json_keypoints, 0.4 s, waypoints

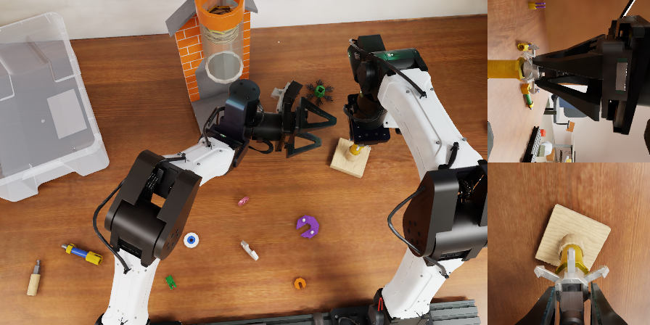R 365 -249 125, 0 -12 -99, -100 4 0, 22. L 366 -160 156, -14 -99 -8, -2 -8 100, 99. Camera 23 29 893, 37 -3 -93, -8 -100 0
{"right": {"points": [364.8, -233.8, 244.0, 385.4, -249.5, 125.0, 343.6, -247.9, 124.9]}, "left": {"points": [383.0, -42.0, 166.4, 365.0, -165.2, 215.9, 366.9, -155.5, 97.0]}}

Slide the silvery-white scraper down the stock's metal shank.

{"right": {"points": [363.7, -233.1, 238.2, 383.3, -248.7, 119.2, 343.3, -247.2, 119.1]}, "left": {"points": [382.9, -41.9, 166.4, 365.1, -165.2, 215.8, 366.7, -155.3, 96.9]}}
